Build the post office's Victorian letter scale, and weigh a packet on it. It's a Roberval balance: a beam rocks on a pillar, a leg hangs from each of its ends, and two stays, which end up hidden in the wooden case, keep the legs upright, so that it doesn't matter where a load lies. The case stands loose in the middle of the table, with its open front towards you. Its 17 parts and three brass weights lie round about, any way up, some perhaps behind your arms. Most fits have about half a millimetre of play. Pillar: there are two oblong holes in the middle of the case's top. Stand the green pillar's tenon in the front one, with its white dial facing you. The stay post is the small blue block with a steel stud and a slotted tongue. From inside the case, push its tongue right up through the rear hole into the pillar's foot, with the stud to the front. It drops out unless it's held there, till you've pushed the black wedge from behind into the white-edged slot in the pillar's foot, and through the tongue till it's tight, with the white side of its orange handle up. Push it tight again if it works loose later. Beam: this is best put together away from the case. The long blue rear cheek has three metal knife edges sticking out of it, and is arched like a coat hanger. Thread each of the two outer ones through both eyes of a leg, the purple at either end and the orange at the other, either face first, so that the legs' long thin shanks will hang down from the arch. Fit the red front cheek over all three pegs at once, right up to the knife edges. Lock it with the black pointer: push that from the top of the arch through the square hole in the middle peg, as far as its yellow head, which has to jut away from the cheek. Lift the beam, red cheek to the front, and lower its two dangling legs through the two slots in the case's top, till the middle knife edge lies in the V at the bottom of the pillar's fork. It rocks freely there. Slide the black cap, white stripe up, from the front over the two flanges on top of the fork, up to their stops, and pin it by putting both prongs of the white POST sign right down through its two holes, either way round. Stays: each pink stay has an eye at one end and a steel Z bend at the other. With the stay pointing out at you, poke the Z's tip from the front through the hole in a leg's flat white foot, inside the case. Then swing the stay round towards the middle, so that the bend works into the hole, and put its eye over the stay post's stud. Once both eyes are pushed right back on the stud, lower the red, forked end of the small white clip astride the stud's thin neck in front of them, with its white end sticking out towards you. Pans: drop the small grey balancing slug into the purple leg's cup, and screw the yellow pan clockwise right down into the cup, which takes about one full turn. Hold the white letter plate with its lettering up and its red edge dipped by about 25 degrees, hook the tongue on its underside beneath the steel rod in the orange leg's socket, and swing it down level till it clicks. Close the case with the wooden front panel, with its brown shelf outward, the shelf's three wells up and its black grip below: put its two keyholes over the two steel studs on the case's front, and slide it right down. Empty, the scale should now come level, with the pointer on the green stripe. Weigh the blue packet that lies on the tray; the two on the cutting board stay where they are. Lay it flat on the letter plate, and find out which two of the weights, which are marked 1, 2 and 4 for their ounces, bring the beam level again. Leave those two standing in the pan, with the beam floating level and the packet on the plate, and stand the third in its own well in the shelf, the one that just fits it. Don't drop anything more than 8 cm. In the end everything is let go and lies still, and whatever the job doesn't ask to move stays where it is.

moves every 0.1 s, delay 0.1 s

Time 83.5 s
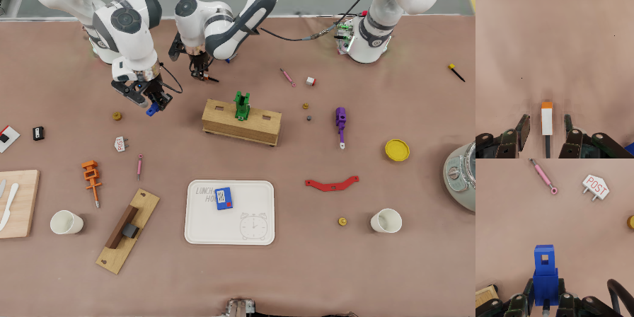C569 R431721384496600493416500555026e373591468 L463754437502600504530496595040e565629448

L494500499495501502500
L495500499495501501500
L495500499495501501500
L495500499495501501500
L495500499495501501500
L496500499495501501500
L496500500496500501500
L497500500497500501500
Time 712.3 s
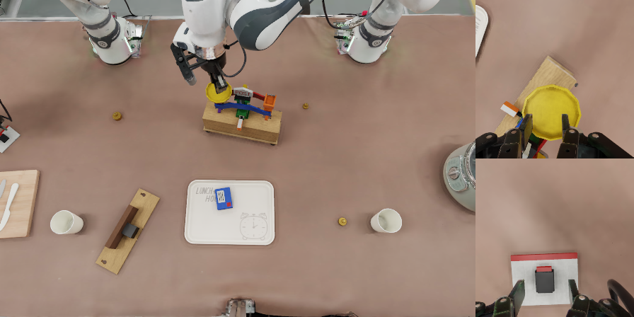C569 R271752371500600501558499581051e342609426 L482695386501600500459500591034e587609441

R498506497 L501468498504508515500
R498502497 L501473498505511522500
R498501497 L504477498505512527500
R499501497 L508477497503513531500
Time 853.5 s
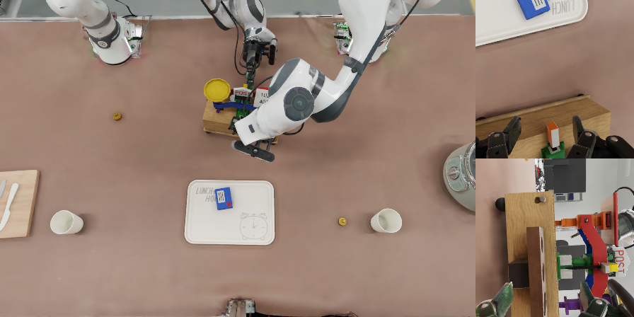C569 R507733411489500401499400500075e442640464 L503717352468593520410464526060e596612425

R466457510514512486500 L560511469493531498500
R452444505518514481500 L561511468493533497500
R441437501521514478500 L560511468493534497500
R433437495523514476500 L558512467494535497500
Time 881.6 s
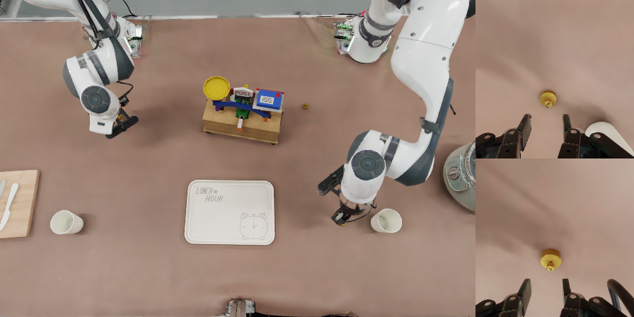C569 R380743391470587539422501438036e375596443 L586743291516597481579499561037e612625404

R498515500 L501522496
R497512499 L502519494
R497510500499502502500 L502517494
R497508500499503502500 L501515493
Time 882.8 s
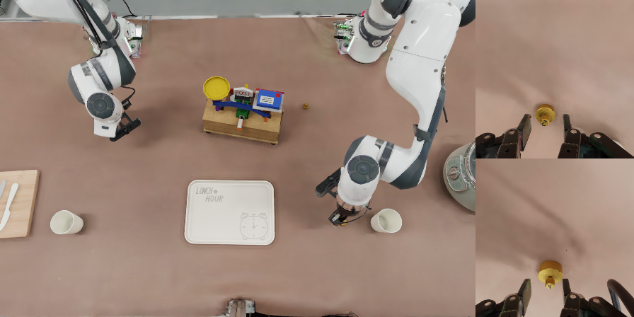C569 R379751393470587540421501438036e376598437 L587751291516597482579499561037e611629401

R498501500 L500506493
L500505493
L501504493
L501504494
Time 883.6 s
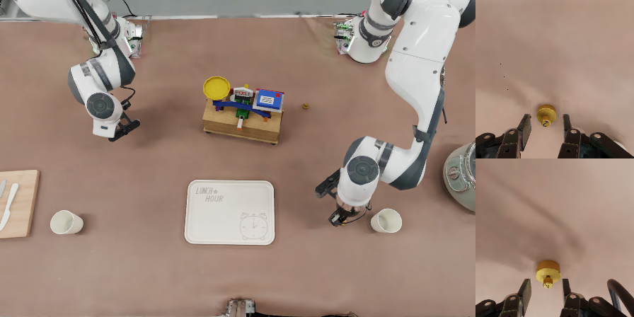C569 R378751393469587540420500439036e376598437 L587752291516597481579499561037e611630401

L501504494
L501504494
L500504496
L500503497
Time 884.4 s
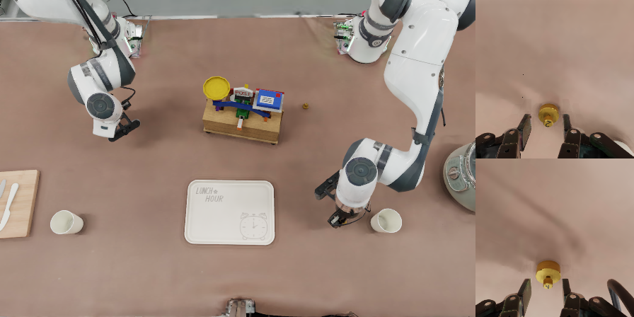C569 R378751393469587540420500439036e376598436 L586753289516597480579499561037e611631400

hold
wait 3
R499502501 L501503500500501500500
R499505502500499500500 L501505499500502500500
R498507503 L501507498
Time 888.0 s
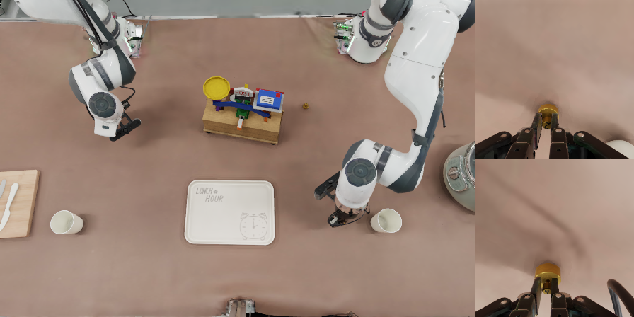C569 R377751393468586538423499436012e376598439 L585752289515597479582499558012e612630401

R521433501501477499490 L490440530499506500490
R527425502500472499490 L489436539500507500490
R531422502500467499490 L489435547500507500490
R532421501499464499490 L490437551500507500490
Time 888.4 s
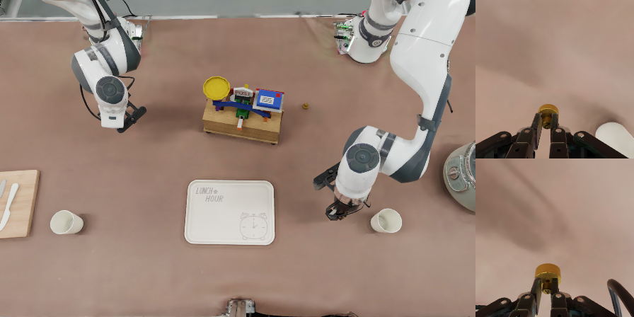C569 R384737393461586532437501422012e376594449 L581738293514597478585500553012e613622406

R532427501500463499490 L490441554500508500490
R531433500500462499490 L490445557500508500490
R532439499500462500490 L489449559500508500490
R533444498500463500490 L488451561500508500490
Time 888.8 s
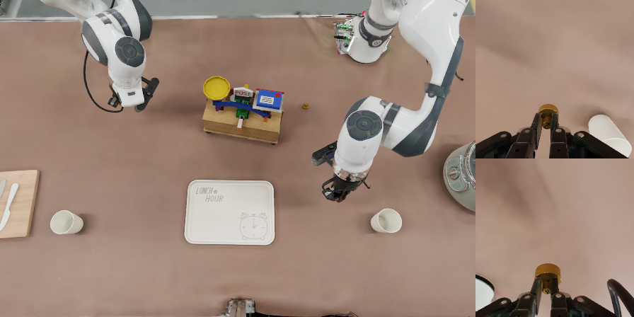C569 R395719392453587515470500405012e375591465 L576722304512596477589499545012e615610418

R536446498501463501490 L487454563500508501490
R538448498501463501490 L486456565500508501490
R541449497501462501490 L487458566500508501490
R543450497501462501490 L487460566500508501490
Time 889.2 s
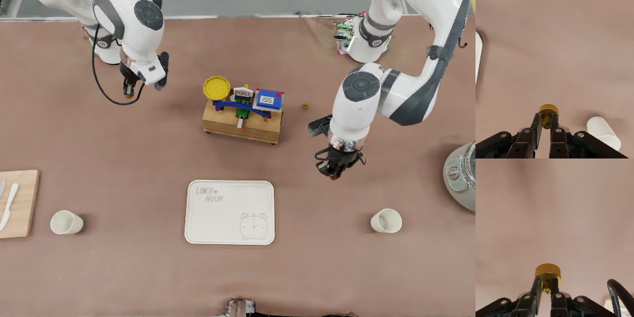C569 R407707390452588497507500400012e372591475 L570710319510596476593499536012e617601431

R544452497501462501490 L487462567500508501490
R544454497500463501490 L487464567500508501490
R546457496500463501490 L487466567500508501490
R548459495500462500490 L487468567499507502490
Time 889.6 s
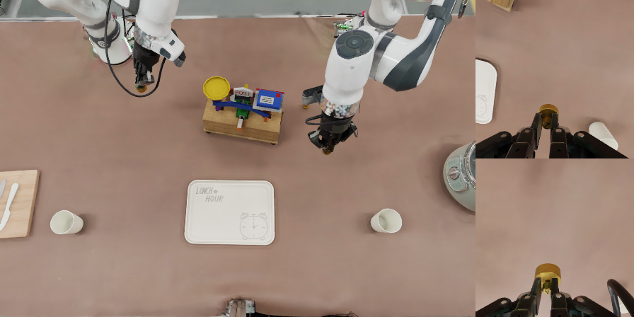C569 R422696389457588479543500410012e370591479 L563699336509597476596498527012e619595446

R550462494500462500490 L487469567499507502490
R551464493500462501490 L488470567499507502490
R552467493500462501490 L488471567499507502490
R554470493500463501490 L488472566499507502490
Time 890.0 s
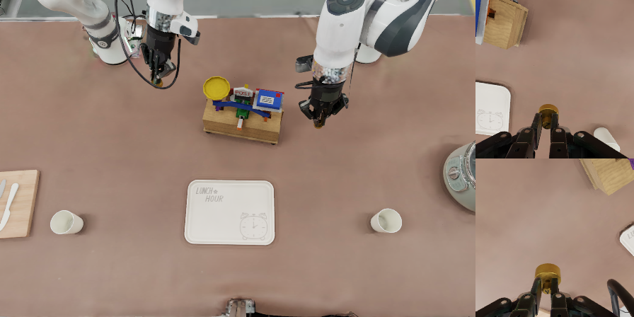C569 R440687386470588463577500436012e369591481 L556690355506597475598498517012e623591461

R561474491500464501490 L489474562499507502490
R567477489500466501490 L490476557500506502490
R570485489500470501490 L493480549500505503490
R572494488501473502490 L495483542500504503490
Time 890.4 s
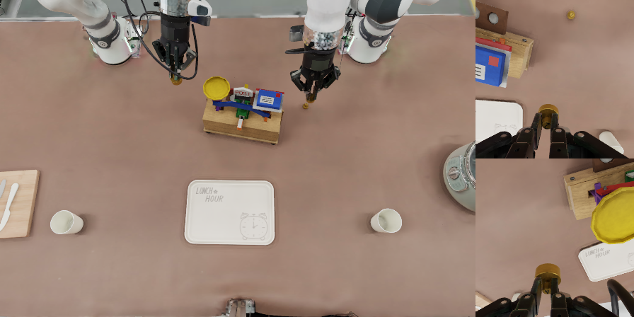C569 R455681385484588454593498463012e369591479 L551684370505597475599497510012e627591471

R566503490501480502490 L498487532499503503490
R560508492501486502490 L500490526500502503490
R549511493501491502490 L503493518500501503490
R540512495501494502490 L504496512
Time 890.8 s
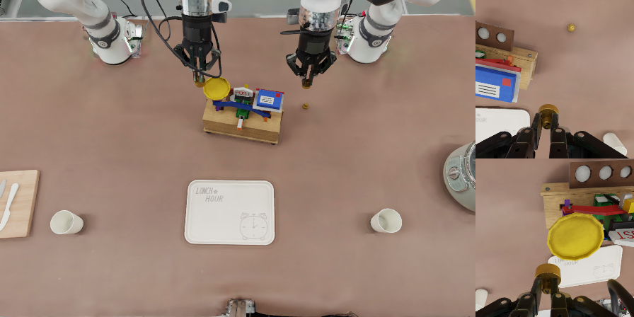C569 R474684383493587452598499483012e377591471 L548681378504597474600497506012e630591476

R527511495501497501490 L505497509
R518509496 L505497508500499503490
R511503497 L505497508500499503490
R508497498 L505496507500499503490
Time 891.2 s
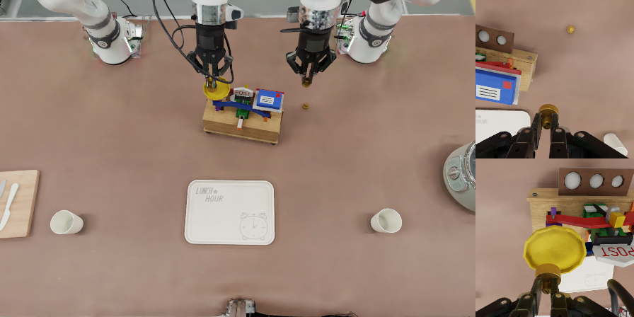C569 R479690382493588453599500485012e382592465 L548681379504597474600497506012e631591477

R507493498 L505496507500499503490
R506491498 L504496507500499503490
R506491498 L504496507500499503490
R506492498 L504496507500499503490
R505492498 L504496507500499503490
R505492498 L504496507500499503490
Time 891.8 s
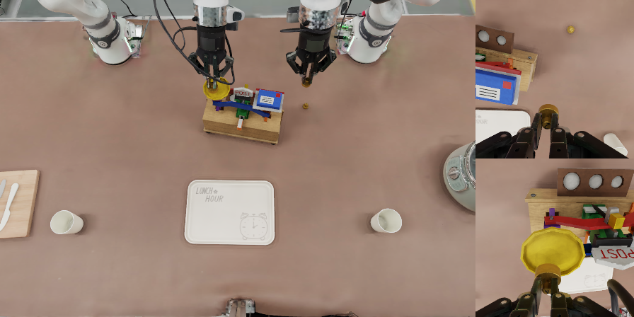C569 R479690382493588453599500485012e383592465 L548681379504597475600498506012e631591477

R505492498 L505496507
R505492498 L505497505
R505492498 L504498503
R504494499
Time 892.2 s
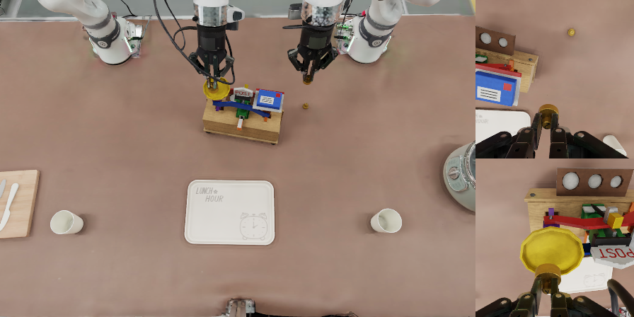C569 R480689382494588453599499486012e383592465 L549680381503597475600499506012e632591479

R502496499
hold
R499500499 L498501498
R498501498 L498500498
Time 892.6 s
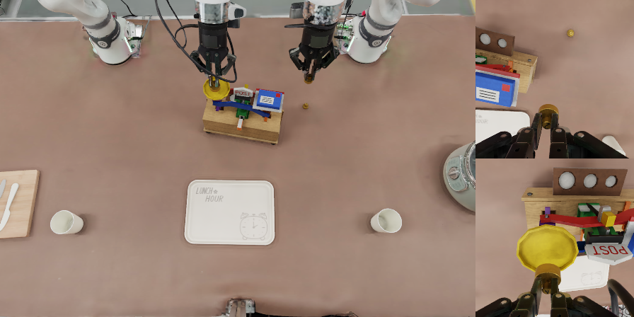C569 R481688382494588452599499486012e383592465 L550680381502597475600499507012e633592480

R498501498 L498500498
R499501498 L498500498
R499500498 L498500499
R499500499 L498500499
R498500499 L498500499
R498500499 L498501499
R498500499 L498501499
R498503499
R498506499
R499509499
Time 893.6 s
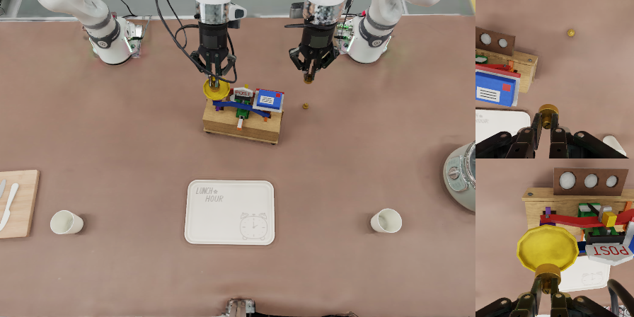C569 R481688382494588452599499486012e383592464 L550680381502597475600500506012e633592480

R499511499
R499512499
R499512499
R499512499
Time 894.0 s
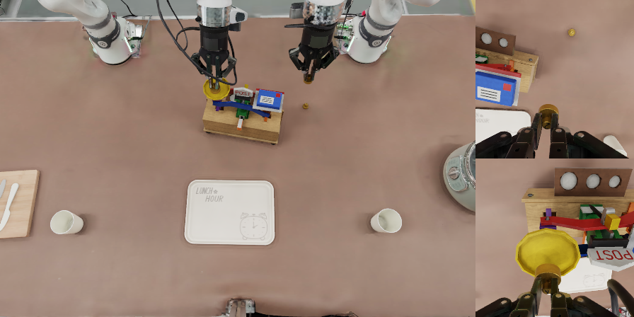C569 R481691382492588453599501485012e384593463 L549680381502597474600500506012e633592480

R499512499
R499512500
R498512500
R498509500
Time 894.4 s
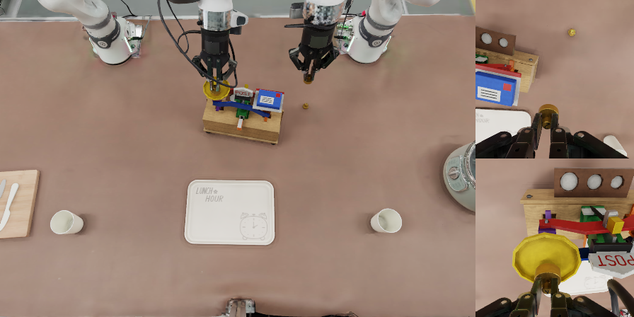C569 R481693382492588453599501485012e385593462 L549680381502597474600500506012e633592480

R498506500
R498504500
R498503500
R497503500
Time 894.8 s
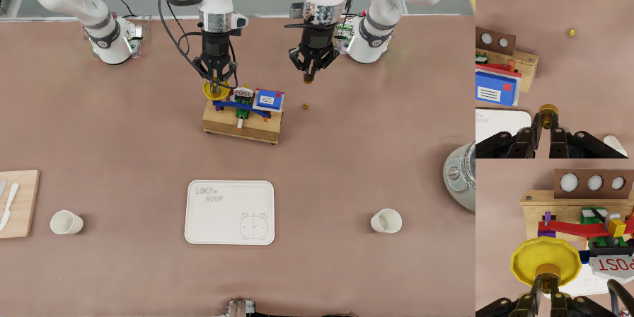C569 R482694382492588453599501485012e386593461 L549680381502597474600500506012e633592480

R497502500
R497501500
R496501501
R496501501
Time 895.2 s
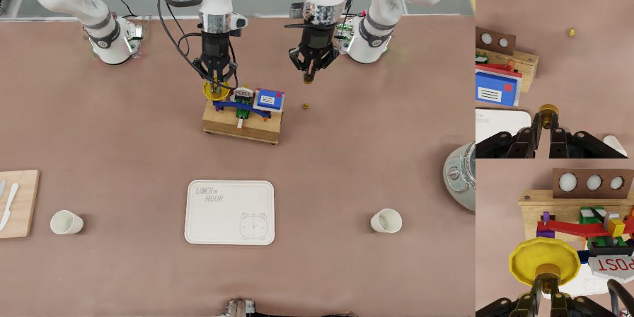C569 R482695381493588453599500485012e386593461 L549680381502597475600500506012e633592480

R496501501
R496501501
R496501501
R496501501
R497500501
R497498501
R498497501
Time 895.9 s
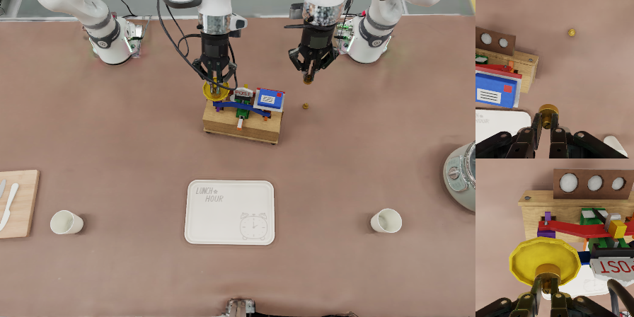C569 R481696381493588453599500485012e385593461 L549680381502597475600500506012e633591479

R499498501
R499499501
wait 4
R499499501500500500514
R499499500500500500513
R499499500500500500513
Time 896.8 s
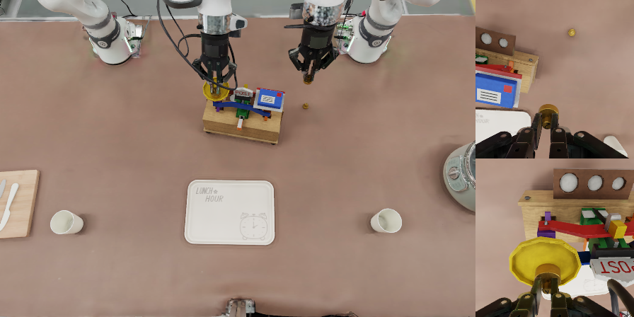C569 R481696381493588453599500485015e385593461 L549680381502597475600500506012e633591479

R499499500500500500506
hold
hold
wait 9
R500495501
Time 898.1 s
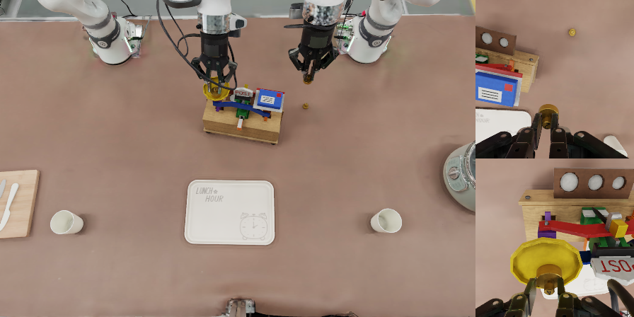C569 R481695381493588452599500485025e385593462 L549680381502597474600500506012e633591479

R501489502
R500482502
R500476503
R493470504
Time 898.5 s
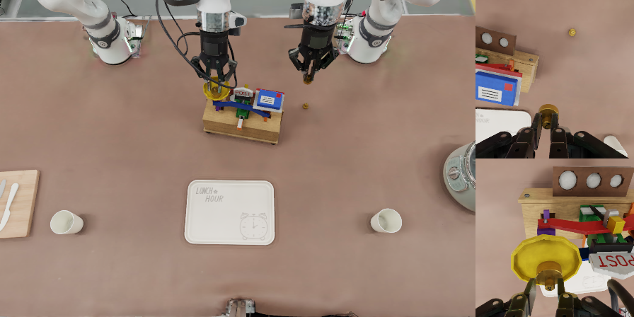C569 R481693381494587451599499485025e384593463 L549680381502597475600500506012e633591479

R487466504503501501500
R473463502504502501500 L492498501
R461461500505503500500 L482497503500502500490
R445466496507505499500 L467496505
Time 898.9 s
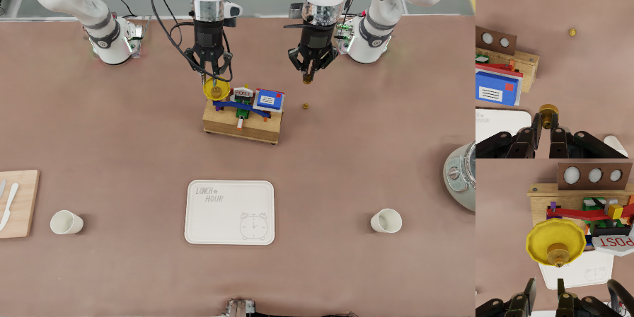C569 R477684381493587452599499484025e380591468 L548680381501597474600500506012e633591479

R433472493508507499500 L456495507500504500490
R425483491509508498500 L444494508500505499490
R422491491509508498500 L438494507500505499490
R424499491510508497500 L434493507500505498490
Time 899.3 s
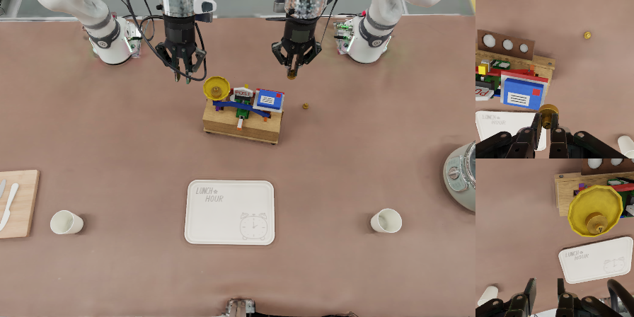C569 R457675377490590457597499476025e370591477 L535678384499597474600502502012e629591474

R425503491510508497500 L432492506500505498490
R432504491510508497500 L432493505500506498490
R437504492509507497500 L431493505500506498490
R447503493509506497500 L431498504500506498490
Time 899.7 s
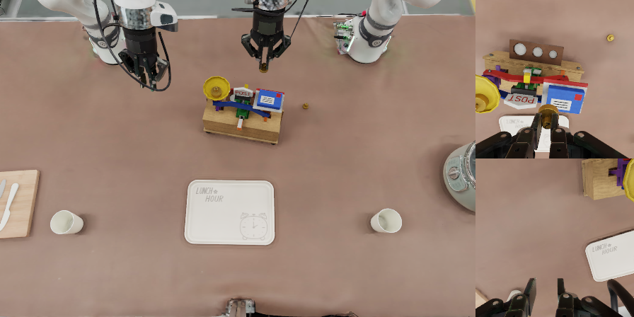C569 R434676372488593464594500466025e363591483 L515676389497597475600502497012e619592465

R454502495509506497500 L431503503500506498490
R463501496508505497500 L436512501500505498490
R470501497507504497500 L441519498500504498490
R479500499506502497500 L451523496499503498490
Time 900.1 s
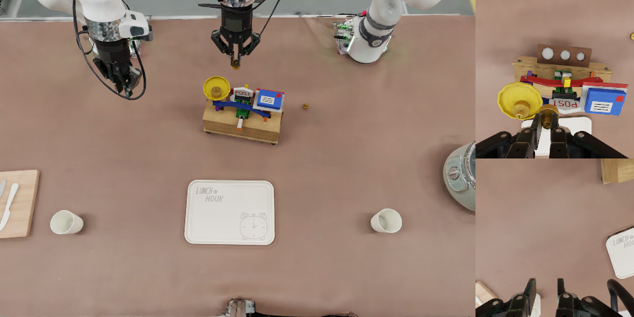C569 R418677368486595470591500459025e359592485 L495677392496597475600502491012e608595454

R485500501505501497500 L459523495
R492499503505500497500 L472522495
R498498505504500498500 L482520495
R501498505504499498500 L491515495
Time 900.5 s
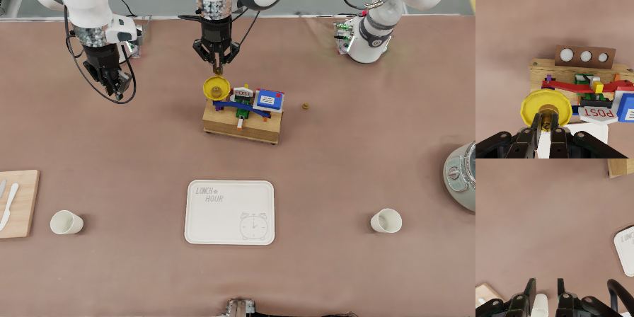C569 R413678367486595473590500457025e359592486 L483686392497597476599501489012e598601446

R503498505503499498500 L496512495
R503498505503499498500 L497505495
R503498505503499498500 L498500495497501501490
R503498505503499498500 L499498496497501501490
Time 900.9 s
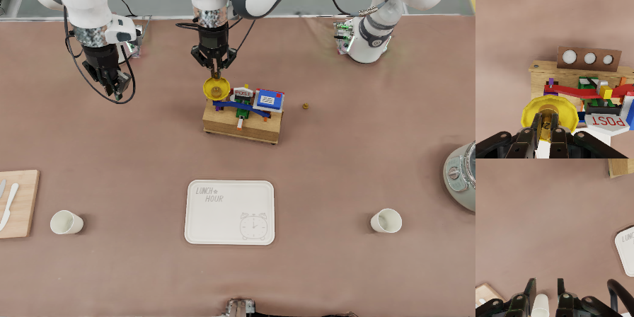C569 R412678367486595473590501456025e359592486 L482691392498597477599500490012e595603444

R503498505503499498500 L499497496497501501490
R503497505503499498500 L499497496497502501490
R502497504503499498500 L500497496497502501490
R502497502 L500497496497502501490
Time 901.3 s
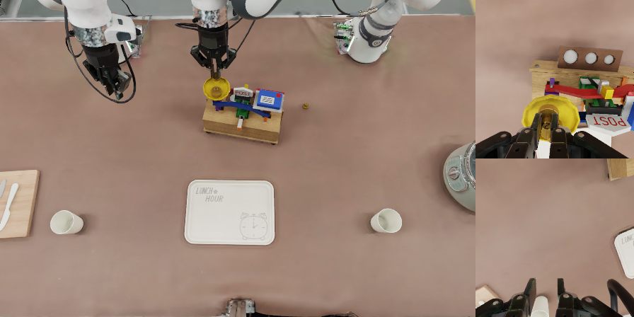C569 R413678368487596474590500457025e358592486 L481691391498597477599500490012e595603444

R501498501 L501498496
R501498500 L501498496
R501498500 L501498496
R502498500 L501498496
R502498500 L501498496
R502498500 L501498496
R502498500 L501498496
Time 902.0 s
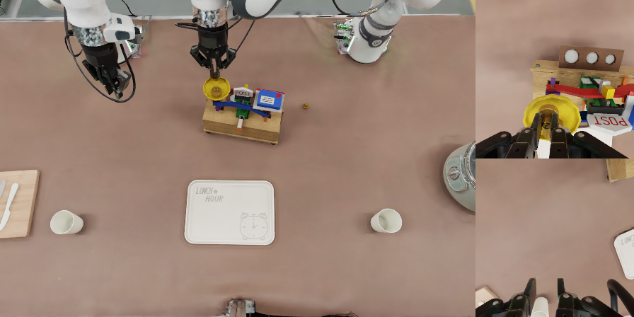C569 R413677368488596475590500457025e358592486 L481691391497597477599501490012e595603444

R502498500 L502498497
R502498500 L503499499
R502498500 L504500500
R502498500 L504500501
